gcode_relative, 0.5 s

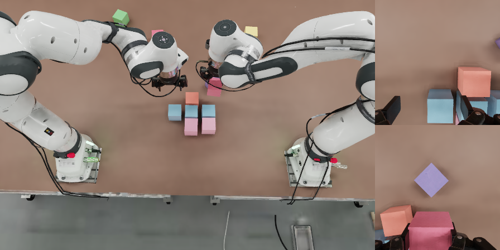R 266 -101 167, 3 0 -100, -12 -99 0, 53. L 241 97 141, 3 0 -100, 2 -100 0, 86. Camera -311 4 1156, 35 1 -94, 2 -100 -1

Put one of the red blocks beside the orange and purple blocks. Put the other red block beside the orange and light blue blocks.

T1 G91 G1 X-2.1 Y4.3 Z-32.9 A-0.2 B0.2 C1.4 S40.4
T2 G91 G1 X152.6 Y37.9 Z-0.9 A0.1 B-0.1 C1.2 S85.7
